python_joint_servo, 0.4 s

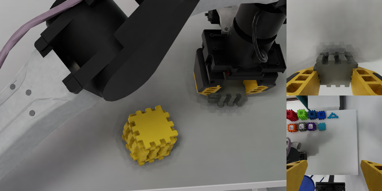R joints -12 77 98 -84 -6 -10, 276 -352 301, 46 1 -89, 0 -100 -2, 94. L joints -61 142 125 -72 1 -59, 234 -117 22, 1 -2 -100, -3 -100 2, 44. Camera -247 215 721, 54 -24 -81, -15 -97 19
right.servo_j([-0.213, 1.351, 1.715, -1.472, -0.105, -0.181])
right.gripper.move(0.094)
left.servo_j([-1.064, 2.486, 2.187, -1.252, 0.012, -1.037])
left.gripper.move(0.044)

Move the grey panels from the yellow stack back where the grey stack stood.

left.servo_j([-1.065, 2.482, 2.155, -1.244, 0.012, -1.039])
left.gripper.move(0.038)
